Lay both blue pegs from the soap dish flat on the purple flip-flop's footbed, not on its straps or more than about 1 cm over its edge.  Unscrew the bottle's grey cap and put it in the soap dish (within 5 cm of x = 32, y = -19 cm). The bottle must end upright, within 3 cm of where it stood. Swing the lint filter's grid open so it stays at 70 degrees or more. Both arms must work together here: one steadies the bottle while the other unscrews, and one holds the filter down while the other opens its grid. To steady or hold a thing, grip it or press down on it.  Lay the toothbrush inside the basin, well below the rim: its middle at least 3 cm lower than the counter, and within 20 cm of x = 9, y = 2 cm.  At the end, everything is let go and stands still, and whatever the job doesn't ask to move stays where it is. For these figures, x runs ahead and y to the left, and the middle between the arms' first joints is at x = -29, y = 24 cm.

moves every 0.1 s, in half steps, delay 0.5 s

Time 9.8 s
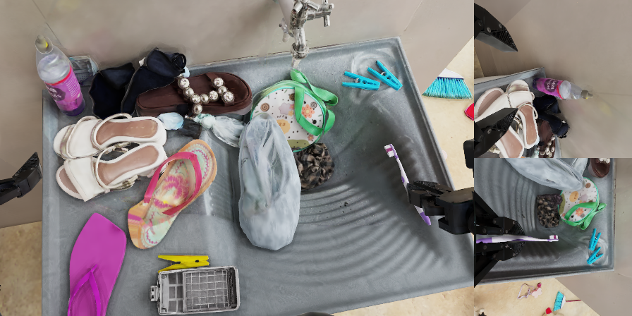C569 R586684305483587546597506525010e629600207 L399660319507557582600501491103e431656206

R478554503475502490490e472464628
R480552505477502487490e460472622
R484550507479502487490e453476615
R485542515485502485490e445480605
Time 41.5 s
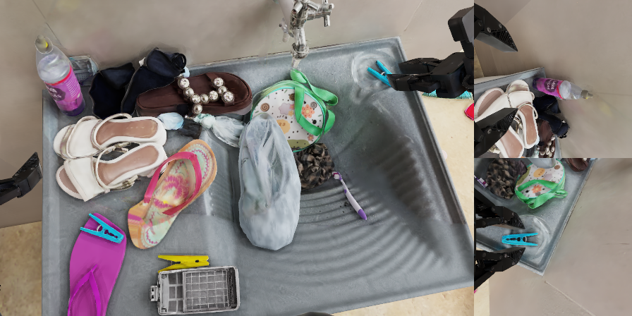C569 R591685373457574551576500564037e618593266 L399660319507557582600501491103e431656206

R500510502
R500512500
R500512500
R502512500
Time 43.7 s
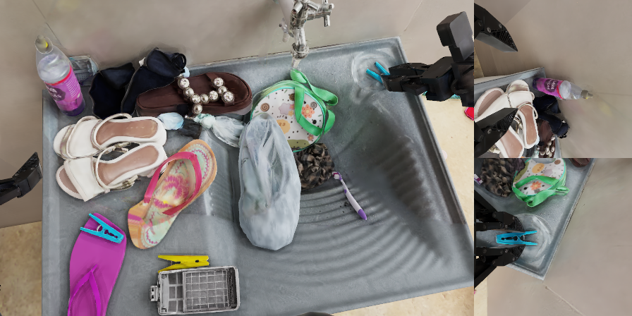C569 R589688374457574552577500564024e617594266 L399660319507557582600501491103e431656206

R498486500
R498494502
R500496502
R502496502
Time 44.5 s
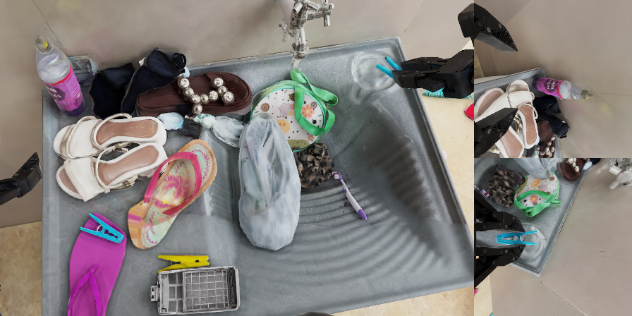C569 R589675368457574552577500564024e624588258 L399660319507557582600501491103e431656206

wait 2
R477494485500498500490
R456488469500496500490
R440484460500492502490
R439482458500492502490
R439482458500492500490
R458488473
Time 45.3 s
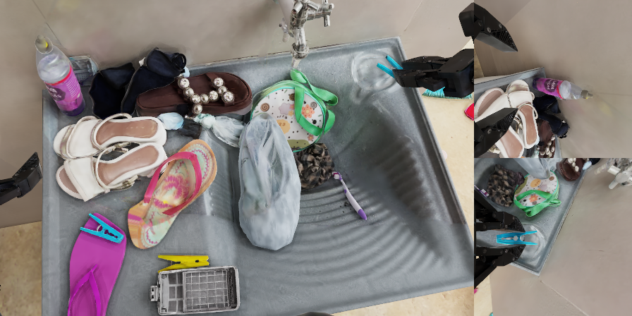C569 R588674367457574553577499564024e625587257 L399660319507557582600501491103e431656206

R458488473500496500490
R448488463498494500490
R435484456500492502490
R458488471
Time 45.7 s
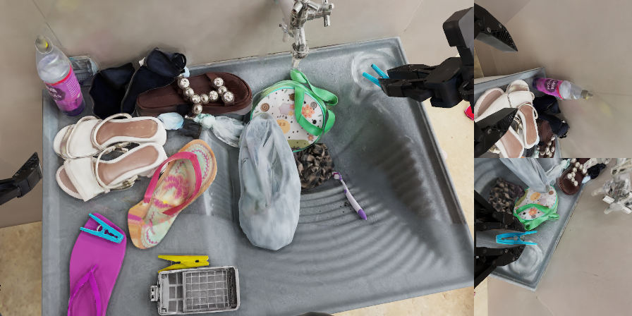C569 R577671359455574550574500567024e627586253 L399660319507557582600501491103e431656206

R460492469500494500490
R448492465500492500490
R435488458498492502490
R458492469
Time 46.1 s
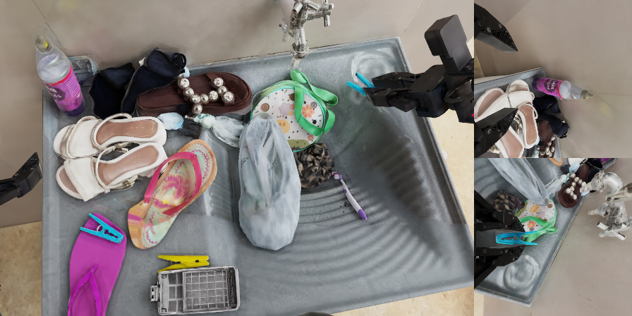C569 R567669353453573549571500570024e628585251 L399660319507557582600501491103e431656206

R458492471500494500490
R450496465500492498490
R435494456500490500490
R456494469500494502490
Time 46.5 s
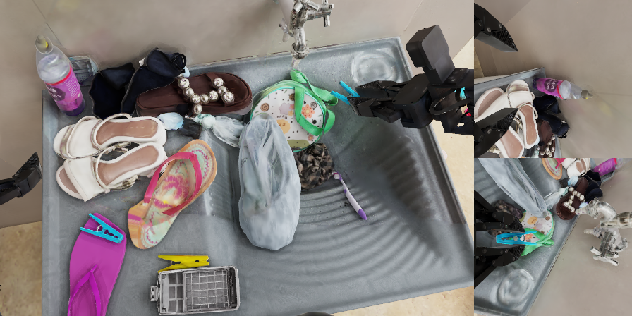C569 R557667346451574546568500573024e629584249 L399660319507557582600501491103e431656206

R456498469500494500490
R446498465500492500490
R431498454498490500490
R458500469498494500490
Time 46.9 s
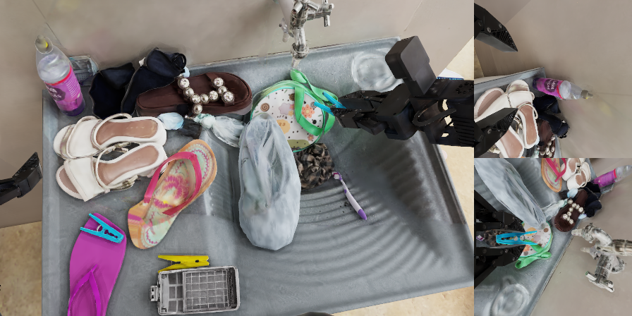C569 R548666339449574544565500576024e628584249 L399660319507557582600501491103e431656206

R456500467500492500490
R446502463500492500490
R431504452498488502490
R456506465498492500490
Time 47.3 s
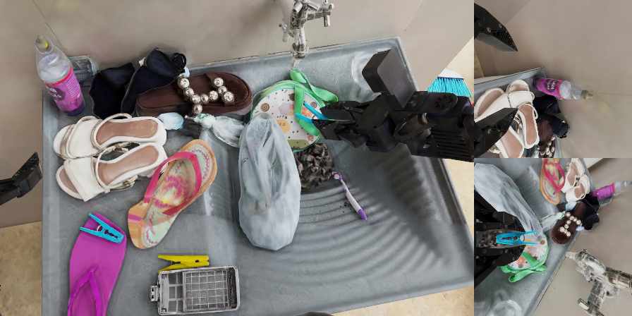C569 R538665333447574542562500578024e628585251 L399660319507557582600501491103e431656206

R458506465498494500490
R448506459498492500490
R435506450498488500490
R456506465498492500490
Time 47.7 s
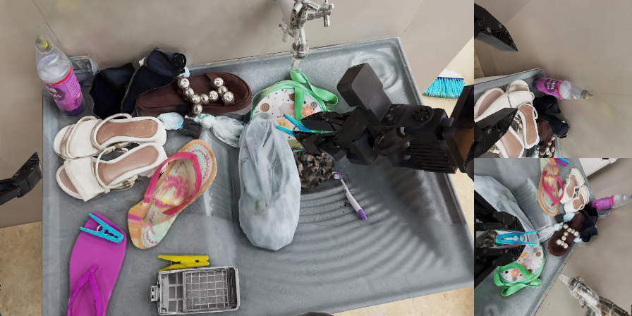C569 R527665326444573539557500582024e626585254 L399660319507557582600501491103e431656206

R456506465498492500490
R448506461498492500490
R435506448498490500490
R458506463498494500490
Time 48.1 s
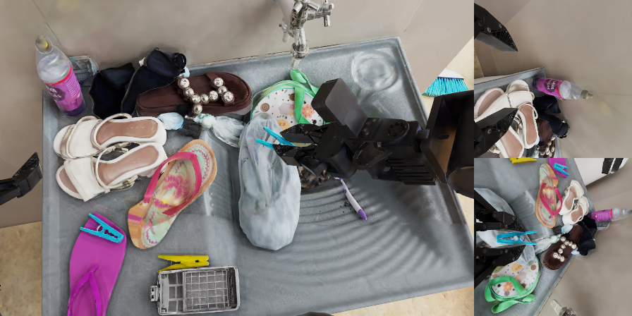C569 R519665320443573537554500584024e624586258 L399660319507557582600501491103e431656206

R456506463498492500490
R448506461498492498490
R435506448498488500490
R458504463500492500490
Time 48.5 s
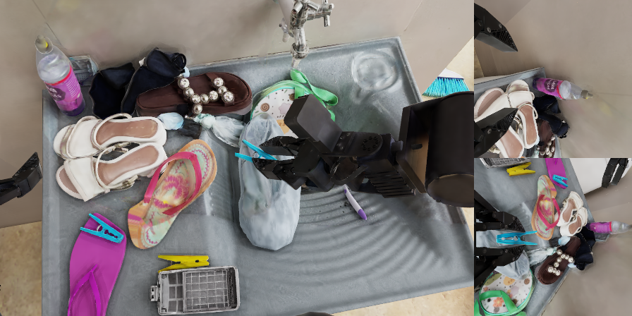C569 R508665313441574533549500587024e620587265 L399660319507557582600501491103e431656206

R458506463498494500490
R449508457498492500490
R437508448498488500490
R458506463498492500490
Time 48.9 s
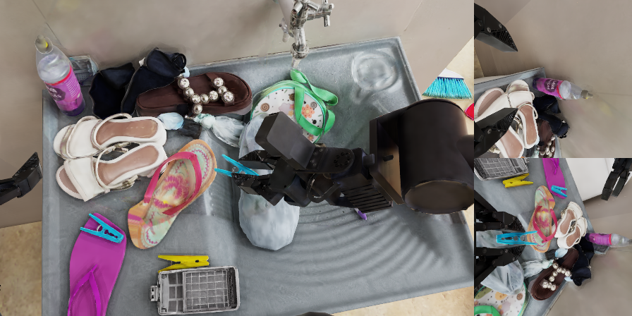C569 R499666307440574531545500589024e616589270 L399660319507557582600501491103e431656206

R460506461498494500490
R451508457500494500490
R439508446498490500490
R460508459498492500490
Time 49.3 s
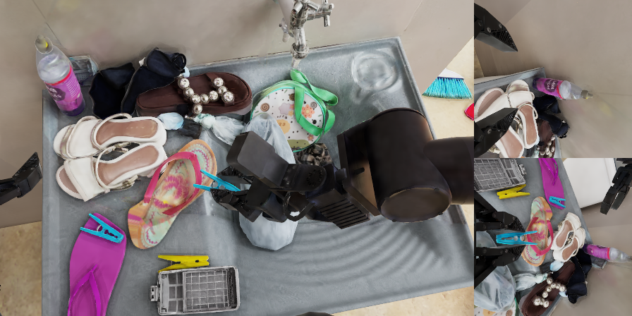C569 R489666300439574527540500591024e609591276 L399660319507557582600501491103e431656206

R462508464500494500490
R455510457500494500490
R444514442496490500490
R464512462496494500490
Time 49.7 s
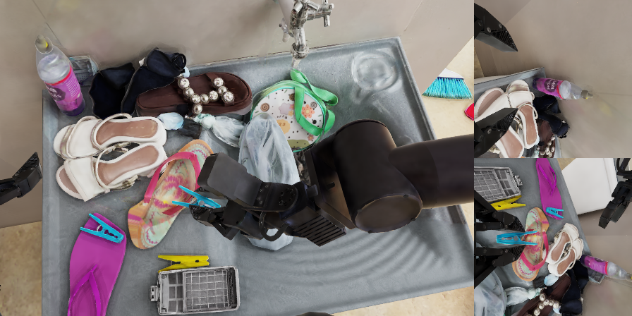C569 R480667292438574524536500593024e601594282 L399660319507557582600501491103e431656206

R466510464498494500490
R462512462
R461512457498494500490
R470512464498494500490e459506513
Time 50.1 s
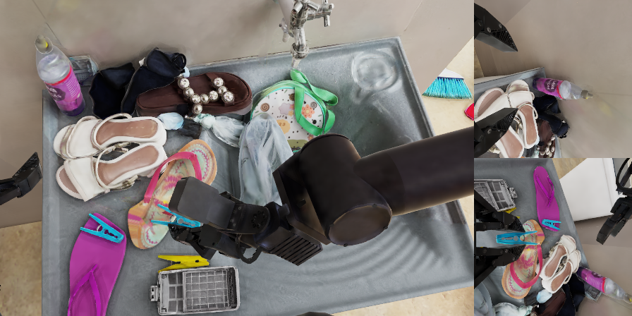C569 R471668285436574522532500595024e593597287 L399660319507557582600501491103e431656206

R478508475e469502510
R483506479500496498490
R485506483
R489506485
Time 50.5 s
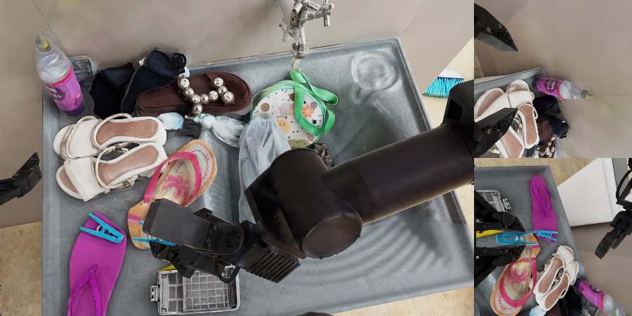C569 R464670278435574519528500596024e584599290 L399660319507557582600501491103e431656206

R491508485
R491506485498498500490
R489506485
R489506485
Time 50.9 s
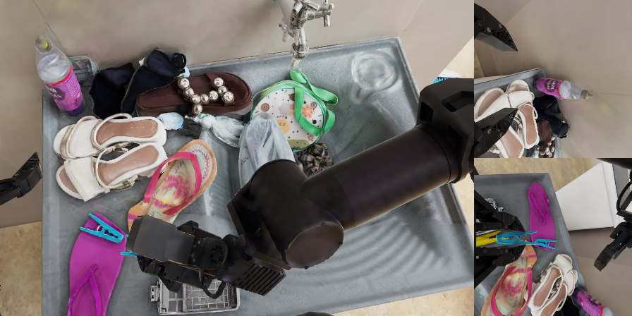C569 R460670274435574518526500596024e579601292 L399660319507557582600501491103e431656206

R493506490
R498506494
R500504496
R500504496
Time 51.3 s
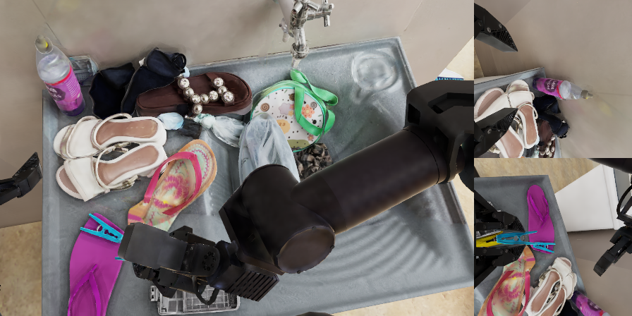C569 R458671272435574517526500597024e576601292 L399660319507557582600501491103e431656206

R500504496
R502504496
hold
hold
